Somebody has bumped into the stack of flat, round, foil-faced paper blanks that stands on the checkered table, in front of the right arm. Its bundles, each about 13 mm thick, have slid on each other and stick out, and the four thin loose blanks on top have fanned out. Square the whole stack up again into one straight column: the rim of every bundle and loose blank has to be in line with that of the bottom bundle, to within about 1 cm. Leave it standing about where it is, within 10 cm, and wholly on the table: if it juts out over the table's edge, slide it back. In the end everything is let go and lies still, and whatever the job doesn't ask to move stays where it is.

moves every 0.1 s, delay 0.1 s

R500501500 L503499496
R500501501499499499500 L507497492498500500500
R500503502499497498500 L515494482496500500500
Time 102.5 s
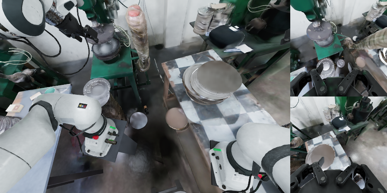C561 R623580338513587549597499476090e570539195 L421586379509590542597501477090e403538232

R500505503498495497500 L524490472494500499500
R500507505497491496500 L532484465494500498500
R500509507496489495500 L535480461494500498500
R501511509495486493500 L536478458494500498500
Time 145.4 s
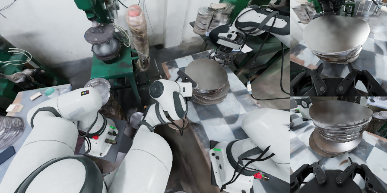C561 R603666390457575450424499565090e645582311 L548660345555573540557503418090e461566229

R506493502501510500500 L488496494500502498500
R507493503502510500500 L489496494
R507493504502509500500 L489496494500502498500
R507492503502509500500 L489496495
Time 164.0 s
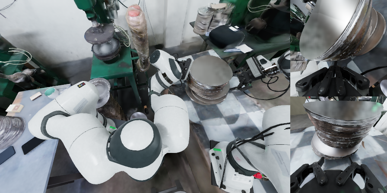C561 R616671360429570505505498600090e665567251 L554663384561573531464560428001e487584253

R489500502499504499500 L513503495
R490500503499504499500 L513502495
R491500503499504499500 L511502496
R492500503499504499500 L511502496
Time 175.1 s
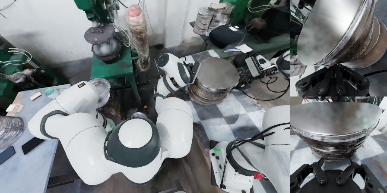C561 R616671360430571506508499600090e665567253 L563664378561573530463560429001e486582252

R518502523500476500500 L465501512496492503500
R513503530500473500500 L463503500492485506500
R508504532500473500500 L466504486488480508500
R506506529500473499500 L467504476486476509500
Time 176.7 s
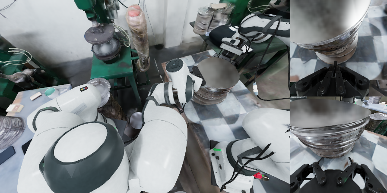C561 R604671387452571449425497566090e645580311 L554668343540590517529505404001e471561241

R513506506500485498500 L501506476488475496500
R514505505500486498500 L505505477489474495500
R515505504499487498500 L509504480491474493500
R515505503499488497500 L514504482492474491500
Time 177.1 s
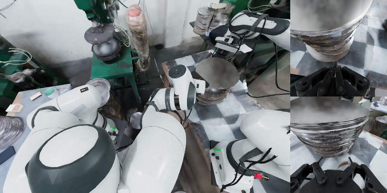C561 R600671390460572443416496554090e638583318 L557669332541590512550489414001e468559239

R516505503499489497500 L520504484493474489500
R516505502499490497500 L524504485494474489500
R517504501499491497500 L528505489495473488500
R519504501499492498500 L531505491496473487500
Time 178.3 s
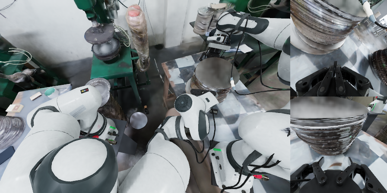C561 R595671393471572437408496538090e627585325 L577670314559578523577455455001e466563234

R525503497499498497500 L510509520506491497500
R520502497 L510509520506491497500
R512502498 L511509521506491497500
R505501499 L510508521506492498500
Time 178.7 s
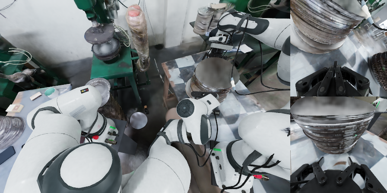C561 R601672392473572436407499537090e627586325 L579670313560576526578453459001e466566233

L508509522506493498500
L506509523506494499500
L504509523505495500500
L503508523505495500500
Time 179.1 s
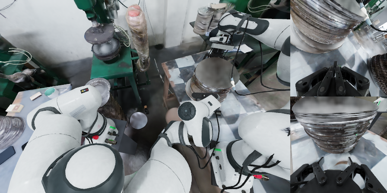C561 R601673392474572436407499537090e627586325 L580670313560575528578452461001e467568233

L503508522505496500500
L502508520505497500500
L501509516505498501500
L499507511504499501500
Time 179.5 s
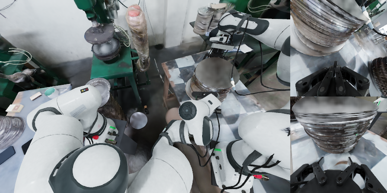C561 R601673392474572436407499537090e627586325 L581671317560574531579452463001e468571233

L498505506503499501500
L498501501
L499498498
L499496497
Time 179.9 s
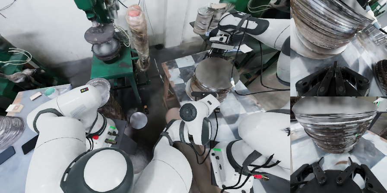C561 R601672392473572436407498537090e627586325 L581673319559573534580454462001e469575232

L498496497
L497496497
L497497497
L497497497
L497497497
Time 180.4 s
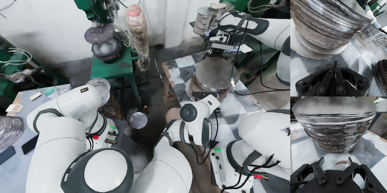C561 R601672392473572436407498537090e627586325 L582673319559573534580454462001e469575232

L497497498
L497497499
L496499500
L496500501
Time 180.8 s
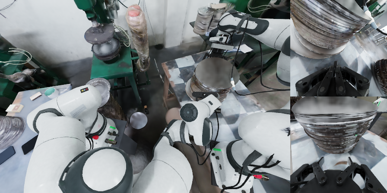C561 R601672392474572436407498537090e627586325 L582672318559573534580453462001e469574233

L496501501
L497501500
hold
hold
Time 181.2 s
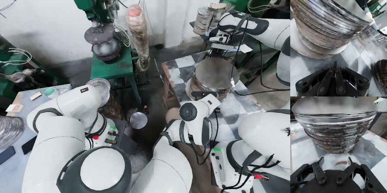C561 R601672392474572436407498537090e627586325 L581672318559574534580454462001e469573233

hold
hold
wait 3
R497499494 L502503507
R495499488 L504505513
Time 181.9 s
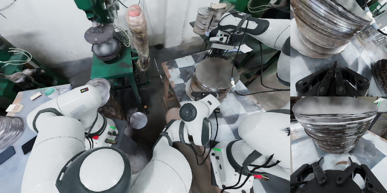C561 R601672391474572436407498537090e628586324 L581672318559574534580454462001e469573233

R494499485 L505507518
R494500485 L506509521
R495501490 L506508519
R495501491 L507507517
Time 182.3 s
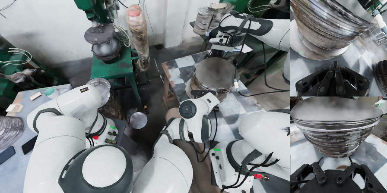C561 R600672387474571435407498535090e632584322 L580673322558575533581454463001e470573234

R495501493 L509506515
R495501496 L509506511
R495501496 L510506511
R496501495 L510506511
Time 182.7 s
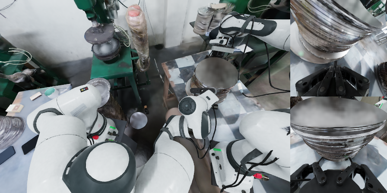C561 R599672385474572435407498535090e634582320 L580674324557575533581454463001e471573235

R496501495 L510505510
R496501492 L511505510
R496501490 L511505511502501498500
R496501490 L511505510502501498500
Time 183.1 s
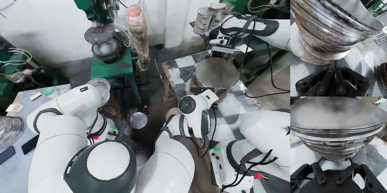C561 R599672385473573437407498537090e636581319 L580673325557575533581455463001e472573235

R496501490 L511506509502501498500
R496501490 L511506508502501498500
R496501490 L511506507502500498500
R497501490497499500500 L511505506502500497500
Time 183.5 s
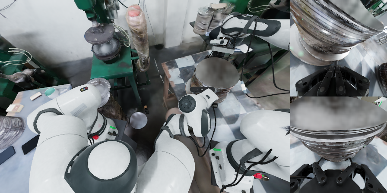C561 R599672385473574438407498537090e637581318 L580674325557575533581455463001e472573236

R497501490497499500500 L511505506502500497500
R497501490497499500500 L510505506
R497501490497499500500 L508505506
R497501490497498500500 L504504507
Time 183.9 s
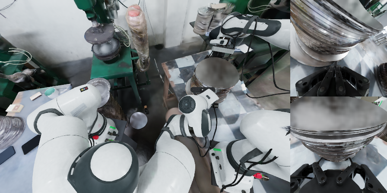C561 R599672385473574438407498537090e637581318 L582674325559574533580453462001e472575235

R497501490497498500500 L502503507
R497501490497498500500 L501500507
R497501490497498500500 L500499507
R497501490497498500500 L500499507
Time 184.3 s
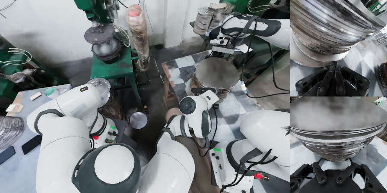C561 R599672385473574438407498537090e637581318 L583675325559574533580453461001e473577235

R497501490497498500500 L500499507
R497501490497498500500 L500499507
R497501490497498500500 L500499507
R497501490497498500500 L500499507
R497501490497498500500 L500499507
R497501490497498500500 L500499507
R496499490497498500500 L500499508
R496498489497498500500 L500499508
R496498489497498500500 L500499508
R496498489497499500500 L500499508
R496498489497499500500 L500499508
R496498489497499501500 L500499508
R496499489497498501500 L500499508
R496499489497498501500 L500499508
R496499487497498501500 L499499505
R495499484497498501500 L498499502
R495499481497498501500 L498499502
R494499479497498501500 L498499502
R494499477496498501500 L498499502
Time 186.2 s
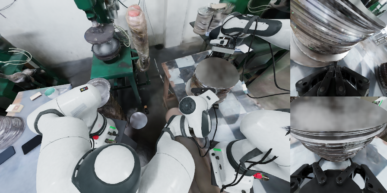C561 R599672384473575439407497538090e638580317 L583675325559574533580453462001e473577235

R493499475496498500500 L498499502
R494499476496499500500 L498499502
R494499477496499501500 L498499502
R494500477495499501500 L498499502
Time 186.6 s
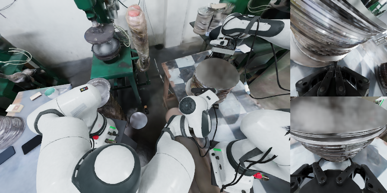C561 R598672383474576440407498537090e639579316 L583675325559574533580453462001e473577235

R494500477494498501500 L498499502
R494500480494498501500 L498499502
R494500483494498501500 L498499502
R495500486494498501500 L498499502
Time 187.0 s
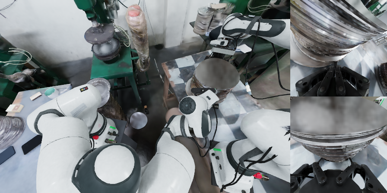C561 R598672383474576440407498538090e640578315 L583675325559574533580453462001e473577235

R495500488494498501500 L498499502
R495500488494498501500 L498499502
R495500488494498502500 L498499502
R495500488494498502500 L498499502
R495500488494498502500 L498499502
R495500488494498502500 L498499502
R495500488494498502500 L498499502
R495500488494498502500 L498499502
R495500488494498502500 L498499502
R495500488494498502500 L498499502
R495500488494498502500 L498499502
R495500488494498502500 L498499502
R495500488494498502500 L498499502
R495500488494498502500 L498499502
R495500484494498502500 L498499502
R495500481494498502500 L498499502
R494500477494498502500 L498499502
R493500474494498502500 L498499502
R492500472494498502500 L498499502
R491500470494498501500 L498499502
R491500469493498502500 L498499502
R490500468493498502500 L498499502
R490500469493499502500 L498499502
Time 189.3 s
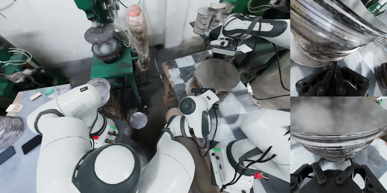C561 R598672381474576440407498537090e641577314 L583675325559573533580453461001e473577235

R491501471494499501500 L498499501
R492501474494499501500 L499499501
R492501477495499501500
R493501483495499501500
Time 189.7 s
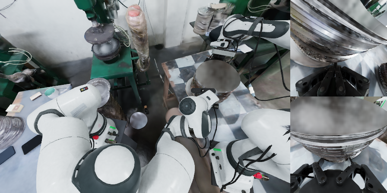C561 R597671378474575440407497537090e642577313 L583675325559573534580453461001e473577235

R494501488495499501500
R495501492495500501500
R496501495495500501500
R496501498495500501500
R497501501495500501500
R497501502495500501500
R497501502495500501500
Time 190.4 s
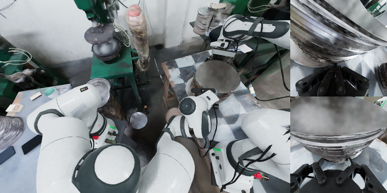C561 R597671378474575439407498536090e642577313 L583675325559573534580453461001e473577235

R497501502495500501500
R497501502495500501500
R497501502495500502500
R497502502496500502500
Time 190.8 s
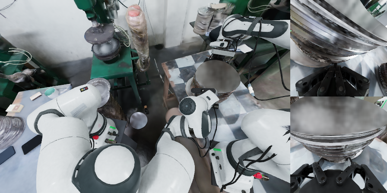C561 R597671378476574438407500535090e641577314 L583675325559573534580453461001e473577235

R497502502497501503500
R497502502498501503500
R497502502499502504500
R497502502499502503500
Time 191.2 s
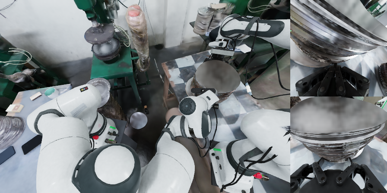C561 R597671378476573436406500535090e639578315 L583675325559573534580453461001e473577235

R497502502
R498501502
R498501502
R498501502
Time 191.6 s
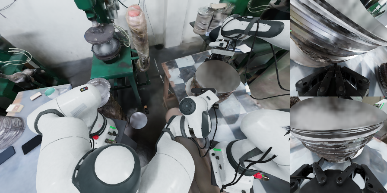C561 R597672378474572435407499536090e639579316 L583675325559573534580453461001e472577235

R498500502
R498501502
R498501502
R498501502
R501500510 L497499491
R504500519 L494499481
R508500526 L481499479495499502500
R512499531 L468500477490499503500
R522498521501508500500 L456501481485499505500
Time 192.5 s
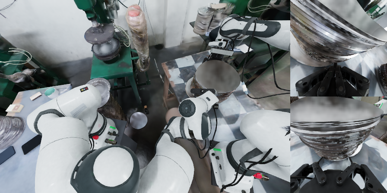C561 R597673382474572435407498536090e637581318 L580674326558572537581454463001e471576234

R530497510501516499500 L448500484482499506500
R536497497500524500500 L445499488481499506500e482447505
R539497489501529499500 L445501489481500506500e484447508
R537498483501531499500 L447503491482501505500
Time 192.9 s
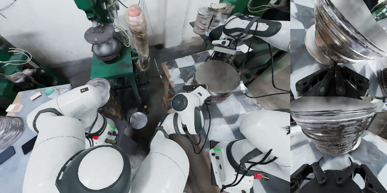C561 R604674384463570439414498551090e640583315 L568673332555576534584453472001e469571234

R532499478501531498500 L450504493484501504500
R526496474501530498500 L456505495486502502500
R522494472501529497500e540469437 L460506496487502500500
R520492470501528496500e534464435 L466506500487502498500
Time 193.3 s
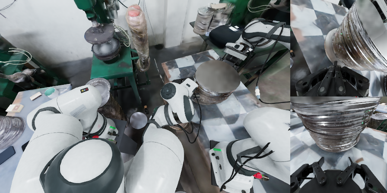C561 R612676379443568454434496575090e653582301 L555671341551579533586453480001e469565236

R520492467500528494500 L470507503487502496500
R520493463499527493500 L476507508487503493500e506485514
R518495461499527493500 L481507511488503491500e510488517
R513495468499520494500 L489507501489504493500
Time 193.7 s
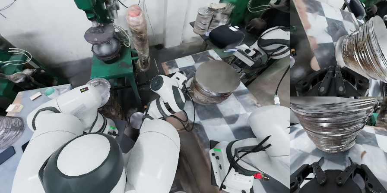C561 R617676372432568471457496590090e661577285 L546671351554578531584447486001e471564238

R510495470499518494500 L493508501490504493500
R508494474499517494500 L498509498491505493500
R507494477499517494500 L499509497491505492500
R507493480499513494500 L500509493492505494500
